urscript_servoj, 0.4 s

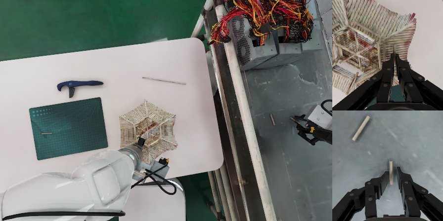R joints 108 -37 -103 29 -64 -66 5, 464 -504 204, 25 8 -97, 81 -56 16, 14. L joints -102 81 99 -76 97 73 -42, 360 50 135, -1 -7 -100, -89 46 -2, 3. Camera 452 1 865, 7 -7 -100, -1 -100 7
servoj([1.8824, -0.6433, -1.8060, 0.5134, -1.1139, -1.1587, 0.0851]) # right
rq_move(217) # right
servoj([-1.7869, 1.4115, 1.7356, -1.3211, 1.6991, 1.2703, -0.7273]) # left
rq_move(247) # left

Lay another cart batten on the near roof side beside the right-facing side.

servoj([1.8743, -0.6466, -1.8044, 0.5088, -1.1105, -1.1558, 0.0826]) # right
rq_move(220) # right
servoj([-1.7730, 1.4108, 1.7163, -1.3177, 1.7160, 1.2826, -0.7245]) # left
rq_move(249) # left
